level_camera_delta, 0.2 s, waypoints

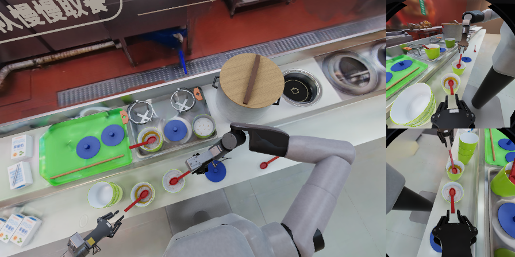R -1 820 104, -56 77 -30, -48 0 88, 23. L -306 823 -85, 58 50 65, 75 1 -67, 24. Camera 845, 0 94 34, 100 0 0

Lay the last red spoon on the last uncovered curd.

R502495502500500500501 L500500500500500500499
